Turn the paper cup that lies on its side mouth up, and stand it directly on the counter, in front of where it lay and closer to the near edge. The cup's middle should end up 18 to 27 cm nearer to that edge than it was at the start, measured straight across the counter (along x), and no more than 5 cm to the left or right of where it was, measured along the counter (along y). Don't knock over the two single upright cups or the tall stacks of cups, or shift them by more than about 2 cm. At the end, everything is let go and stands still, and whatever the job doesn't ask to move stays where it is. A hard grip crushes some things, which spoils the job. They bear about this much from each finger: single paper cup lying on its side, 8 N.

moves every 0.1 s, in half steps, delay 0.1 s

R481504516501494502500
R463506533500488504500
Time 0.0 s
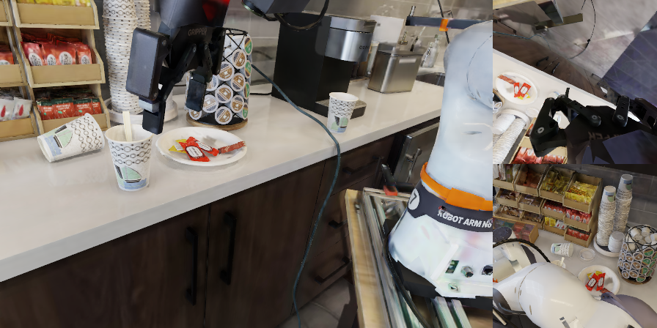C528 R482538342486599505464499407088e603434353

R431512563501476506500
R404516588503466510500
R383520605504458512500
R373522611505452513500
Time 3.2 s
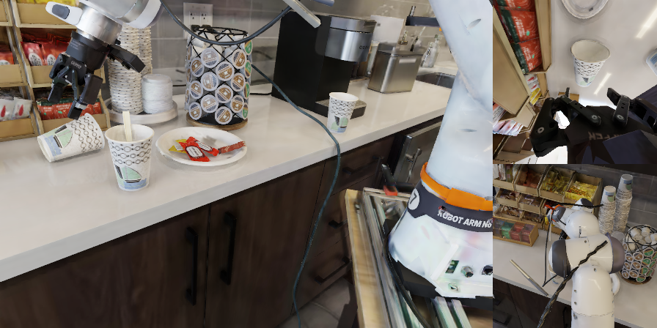C528 R407567417462588472575512435088e531465389

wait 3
R505514504
R506528511
R509544518500504500500
R509556522
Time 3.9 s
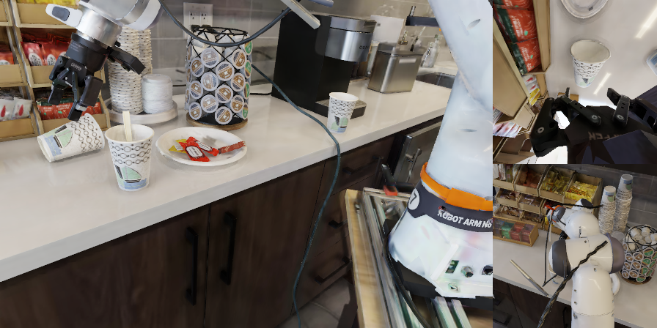C528 R407568417463588472575511435088e531466390

R505558522
R501556520
R497548513
R494540510
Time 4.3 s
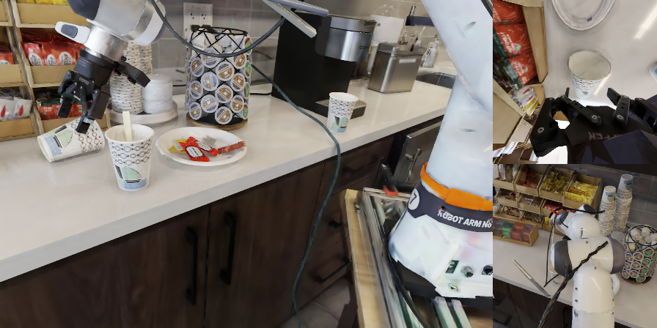C528 R409577420463589472574510434088e529469392

R491530509
R491524509
R491514509
R491508509
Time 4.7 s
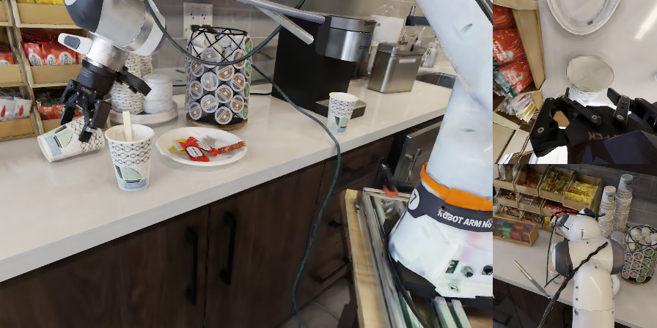C528 R409581420463589472574510434088e528471393

R492502506
R492502506
R494502505
R494502505
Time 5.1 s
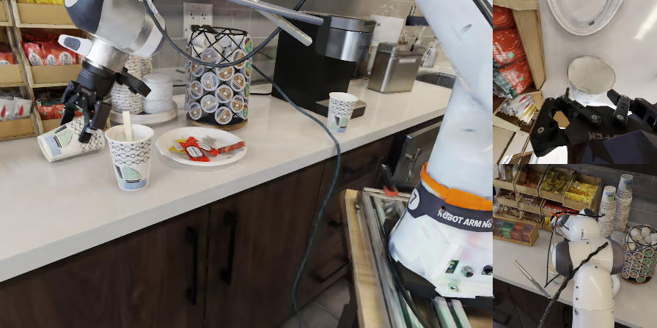C528 R409582421463589472574510434088e528472393

R496502505
R499502503
hold
hold
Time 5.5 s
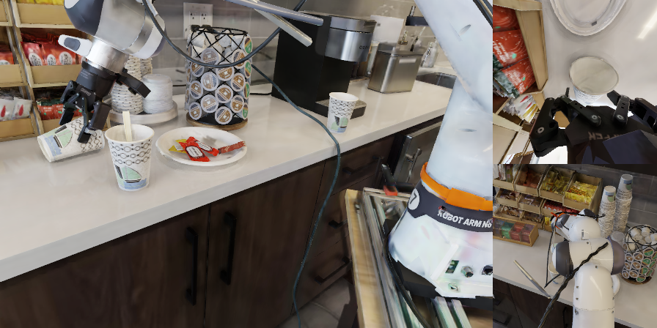C528 R408582421462588473574511433088e528472393

hold
hold
R502500499500500500489
R502500499500500500489
R502500499500500500490
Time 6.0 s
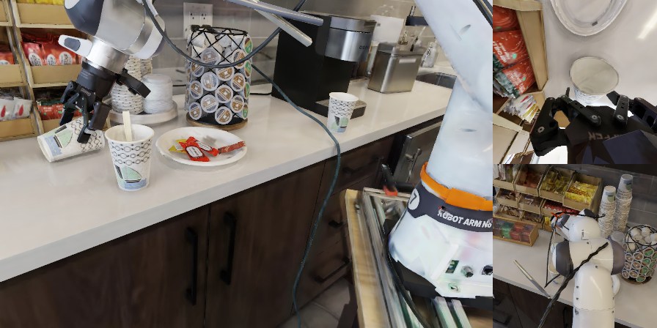C528 R408582421462588473574512433082e528472393

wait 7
R506498503
R510494506
R511492508
R512490510
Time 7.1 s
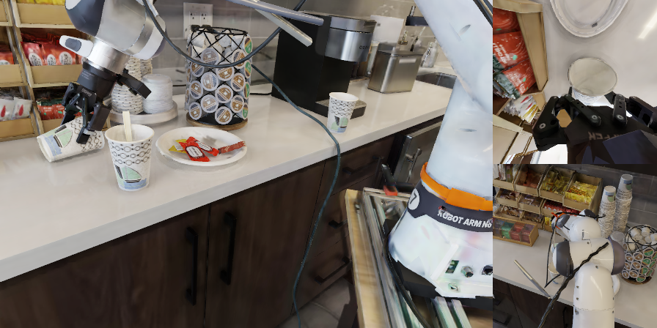C528 R408582422461588473574512433076e528472393

R514488511
R514488506
R513488503
R513488500
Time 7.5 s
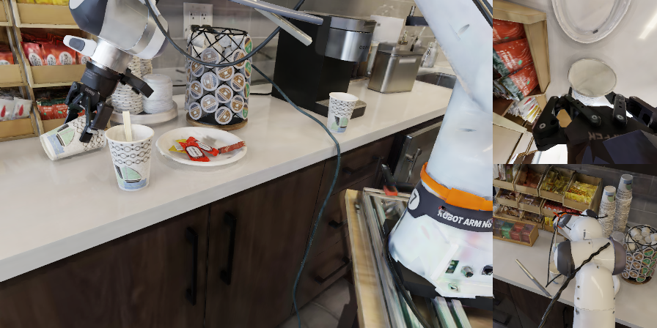C528 R409582424461588473573512433076e528472394

R512492498
R512496498
R512500498
R513502500
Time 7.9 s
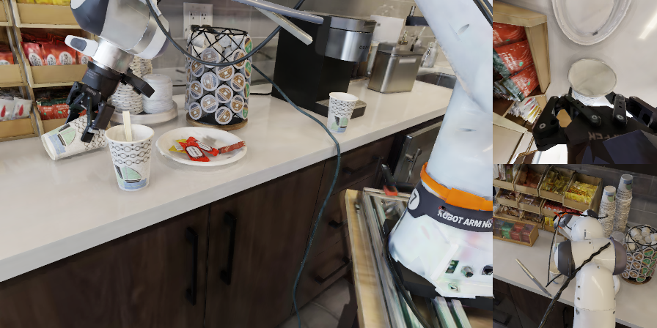C528 R409582424461588473573512433076e529472394

R513506500
R514508502
R513512503
R513514504
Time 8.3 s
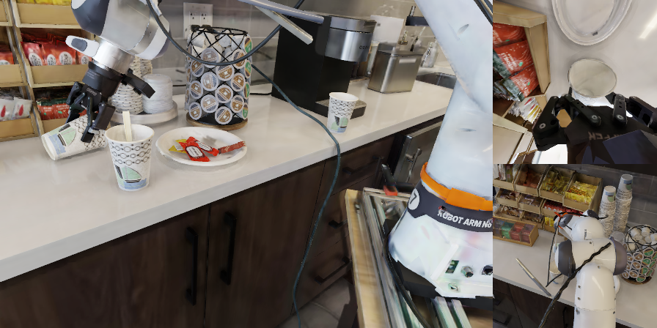C528 R409582424461588473573512433076e529472395

R513514504
R513514503
R513512503
R513512503
R513512503
R513512503
R513510503
R510510502
R510510502
R510508502
R510508502
R507508501
R506480495
R503450487500500500500
R516422465517498489500
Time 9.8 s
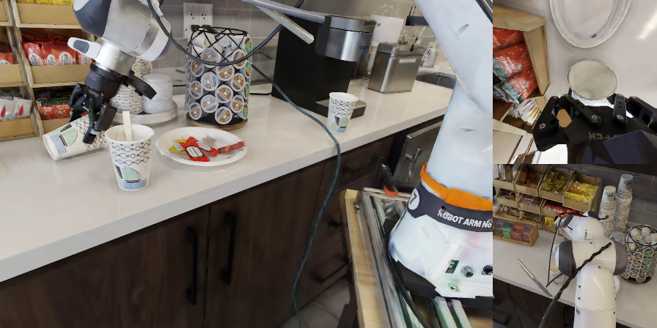C528 R410583425461588473573512433077e529471394

R526392441531494477500
R529392431538494474500
R528402424536496474500
R525430449524500481500
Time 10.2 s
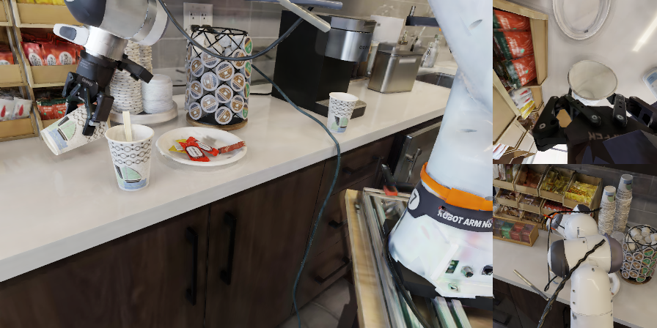C528 R413575419469593483577514438077e531465388

R522458477514504488500
R517472502507504492500
R511478512506504495500
R502476508504504495500
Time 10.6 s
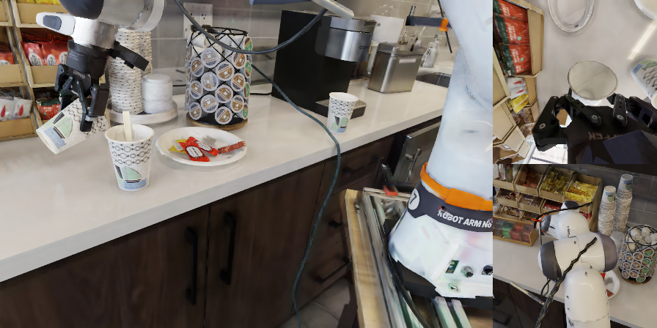C528 R416571414474596489579514440077e533460381

R496472500504504495500
R493472495
R492476493
R492486497
